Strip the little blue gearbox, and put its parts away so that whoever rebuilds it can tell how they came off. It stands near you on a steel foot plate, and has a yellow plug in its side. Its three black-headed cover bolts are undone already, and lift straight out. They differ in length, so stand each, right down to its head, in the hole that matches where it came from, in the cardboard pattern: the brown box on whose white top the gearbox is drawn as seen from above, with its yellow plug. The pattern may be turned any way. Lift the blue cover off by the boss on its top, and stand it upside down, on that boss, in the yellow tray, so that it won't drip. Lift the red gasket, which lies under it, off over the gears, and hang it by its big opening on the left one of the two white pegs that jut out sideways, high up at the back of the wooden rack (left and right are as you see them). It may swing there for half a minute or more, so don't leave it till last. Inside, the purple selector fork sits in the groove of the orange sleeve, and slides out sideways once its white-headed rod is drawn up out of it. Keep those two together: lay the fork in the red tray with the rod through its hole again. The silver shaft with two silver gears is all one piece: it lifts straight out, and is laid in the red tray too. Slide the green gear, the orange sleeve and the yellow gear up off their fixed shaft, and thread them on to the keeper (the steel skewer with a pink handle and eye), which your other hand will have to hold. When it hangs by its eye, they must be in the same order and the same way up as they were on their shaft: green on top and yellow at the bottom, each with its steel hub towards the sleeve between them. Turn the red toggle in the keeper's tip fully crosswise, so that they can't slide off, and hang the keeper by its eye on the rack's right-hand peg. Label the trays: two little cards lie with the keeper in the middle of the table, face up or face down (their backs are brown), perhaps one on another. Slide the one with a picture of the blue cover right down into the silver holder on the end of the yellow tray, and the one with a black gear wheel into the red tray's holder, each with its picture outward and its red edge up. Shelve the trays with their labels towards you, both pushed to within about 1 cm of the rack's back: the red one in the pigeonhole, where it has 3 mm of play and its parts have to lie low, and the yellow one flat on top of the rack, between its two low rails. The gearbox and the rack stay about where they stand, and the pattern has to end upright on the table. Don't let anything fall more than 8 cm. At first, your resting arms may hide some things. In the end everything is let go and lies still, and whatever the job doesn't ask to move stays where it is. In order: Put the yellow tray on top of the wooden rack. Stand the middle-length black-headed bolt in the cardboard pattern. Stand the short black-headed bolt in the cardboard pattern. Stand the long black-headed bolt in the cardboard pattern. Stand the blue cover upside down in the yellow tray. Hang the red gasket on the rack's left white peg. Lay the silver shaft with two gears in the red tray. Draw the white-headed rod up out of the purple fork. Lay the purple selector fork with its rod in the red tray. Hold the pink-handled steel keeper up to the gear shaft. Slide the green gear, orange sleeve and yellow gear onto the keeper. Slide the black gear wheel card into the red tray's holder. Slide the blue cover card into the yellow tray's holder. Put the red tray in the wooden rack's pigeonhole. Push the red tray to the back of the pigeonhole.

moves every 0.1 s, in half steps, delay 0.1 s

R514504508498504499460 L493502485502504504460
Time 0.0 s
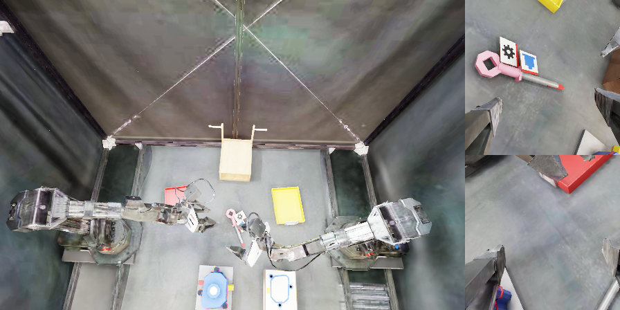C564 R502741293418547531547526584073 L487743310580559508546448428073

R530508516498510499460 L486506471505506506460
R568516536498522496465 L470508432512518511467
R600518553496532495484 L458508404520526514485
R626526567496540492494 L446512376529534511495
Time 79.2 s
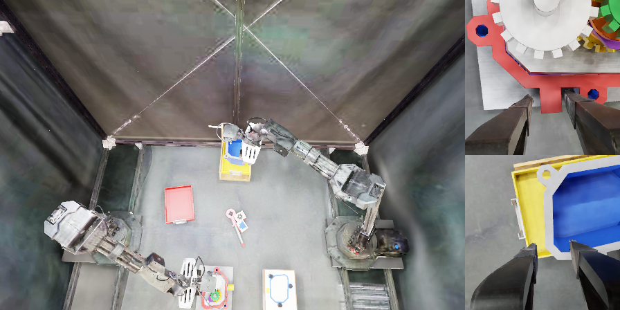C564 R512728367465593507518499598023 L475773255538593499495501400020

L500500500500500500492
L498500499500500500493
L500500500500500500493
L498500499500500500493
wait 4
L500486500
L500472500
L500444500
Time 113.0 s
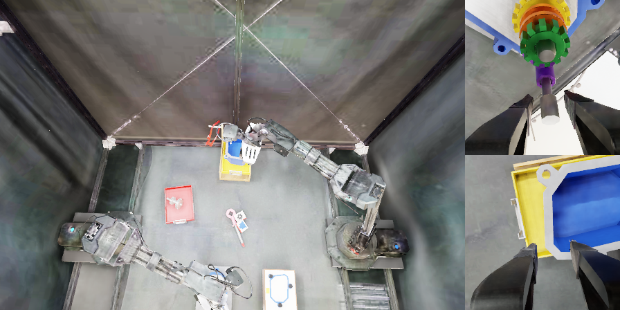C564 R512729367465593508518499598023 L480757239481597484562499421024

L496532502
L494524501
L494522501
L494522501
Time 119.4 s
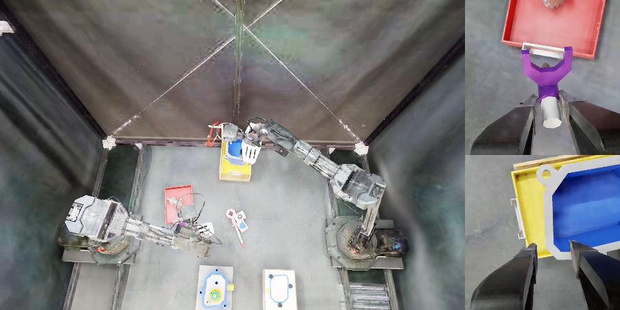C564 R512729367465593508518499598024 L458758306459580544588522543016

L468510615550452501490
L472526602545458502490
L474544592539462501490
L481546558523478502490
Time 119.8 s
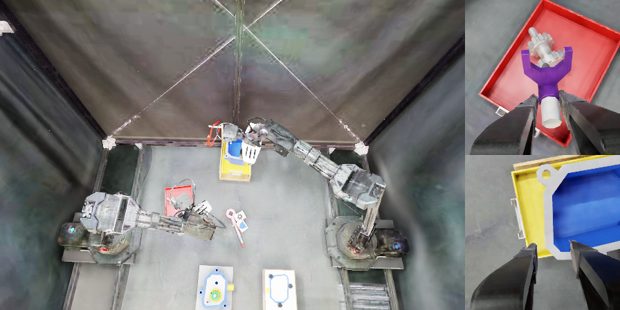C564 R512729367465593508518499598024 L454761324447567551572504569016

L489540529512490504490
L493522510505498503490
L493512503
L493508500
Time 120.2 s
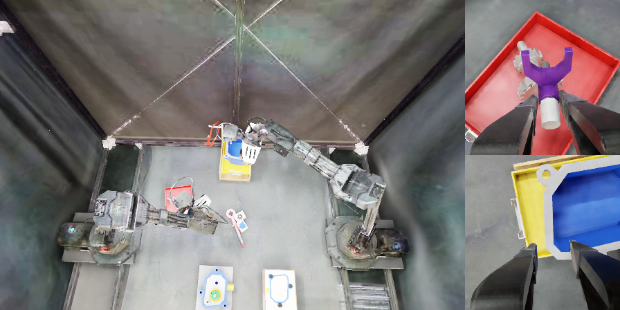C564 R512729367465593508518499598024 L453765330444563554568498573016

L494508498
L494508498
L494508498
L494506498
L494506498
L492506497
L494504498
L494504498
L496504499
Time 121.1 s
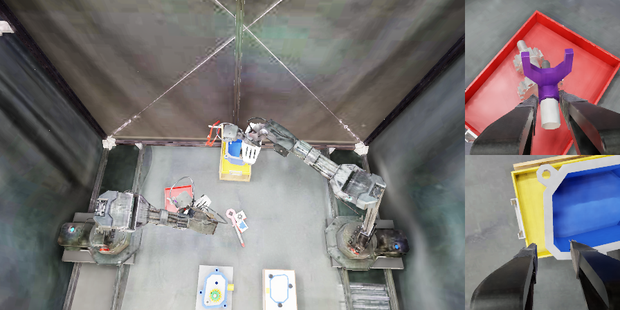C564 R512729367465593508518499598024 L452766330444563554568498573016

L496504499
hold
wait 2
L498512499
L498524496497500500490
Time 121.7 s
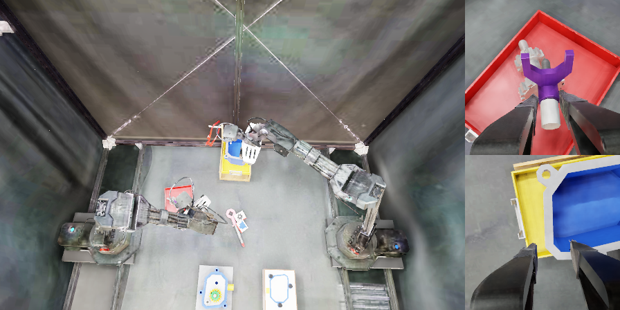C564 R512729367465593508518499598024 L452766330443563553568499574016

L498536496
L498542499
L497538500
L498530503
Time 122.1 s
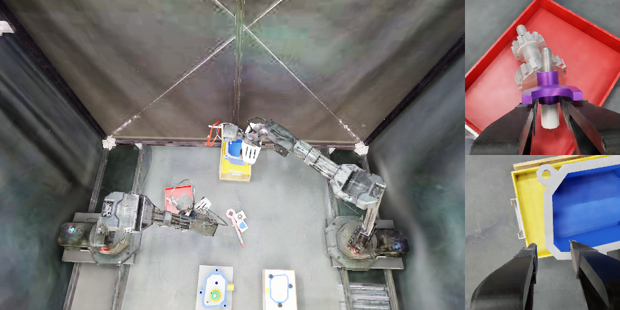C564 R512729367465593508518499598024 L452772329443563553568499574016

L499518502
L494516501
L494514501
L494514501
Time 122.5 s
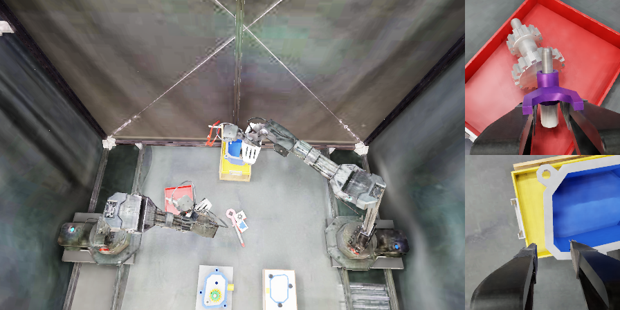C564 R512729367465593508518499598024 L453773329444563554569498573016

L494514501
L494514501
L494514501
L493514503
L494514501
L494514501
R498504489496506499483 L494514501497496500514
R499510477491512496483 L493514503497496500509
R501520447481528492492 L502502497498496499507
R500532417472540488500 L512482494
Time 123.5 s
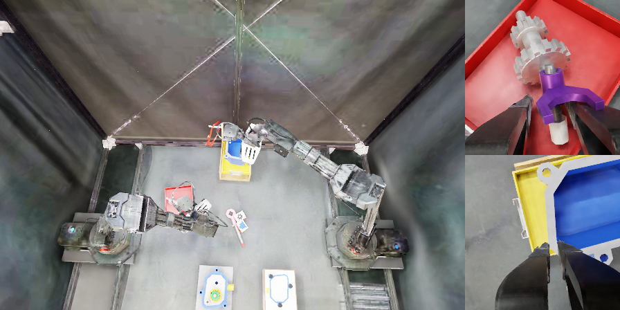C564 R512730365466594506525503597004 L452776328443564552567500574025

R501546388468554480500 L520452485
R504558370465562473500 L531426480501502498500
R505576364465564466500 L534420455508534499500
R505588364466564461500 L536424435516562499500
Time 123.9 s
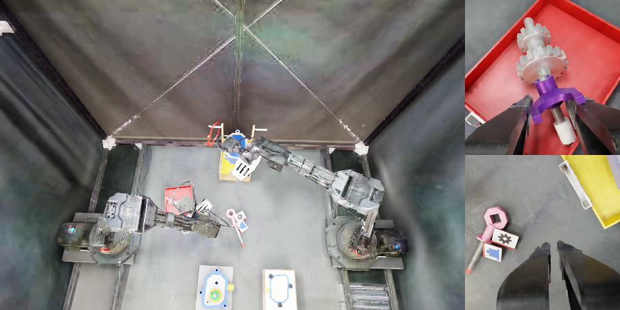C564 R512739346479598496560516578004 L453770326442562552567501574025

R508606374471562455500 L536442415519584501500
R511622378474558450500 L528458412520590502500
R510620406483542458500 L526468415520592502536
R508612430490528469500 L527470414520592499536
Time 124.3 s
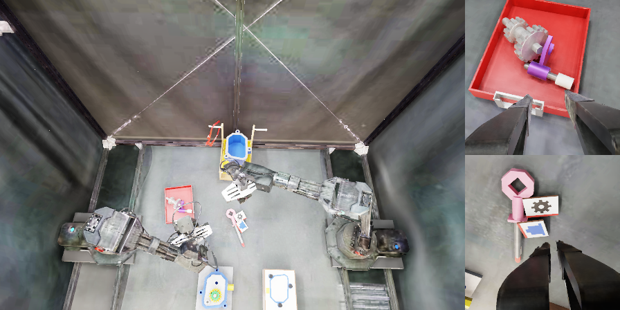C564 R513755324499599484589508546004 L458763312472554579594497535031

R509586467495514482500 L527470409520592499523
R508562486498506489500 L528470405520592497506
R508536496499502494500 L528468398518592495500
R508522499 L527468392518592495500
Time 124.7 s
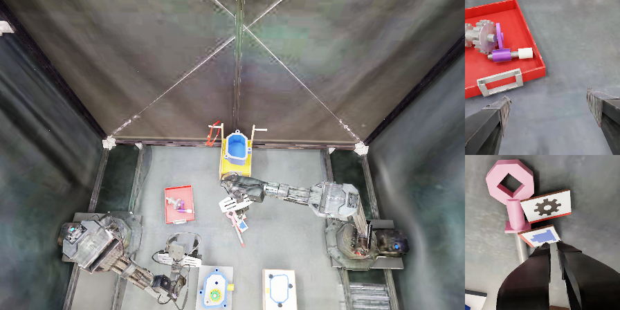C564 R513767318506598481593501537004 L462760296519544588598497480060

R508514499 L528468380516594494500
R508510499 L528468373515594493500
R508510496 L528466360513594489500
R508510499 L529466349511592488500
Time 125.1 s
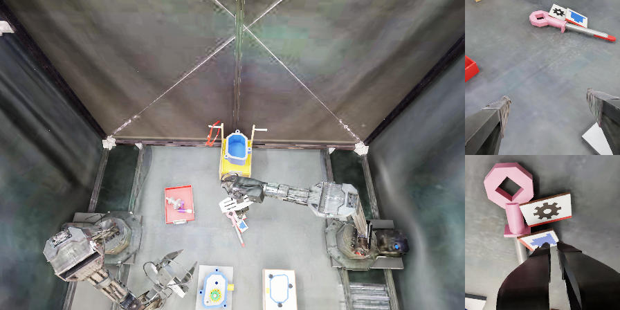C564 R513768318506598481593501537004 L466757275564535568573500431060

R506508499 L539488378508574489500
R506506499 L550510413506554492500
R503504500 L545522461503528495500
L532522489502512497500
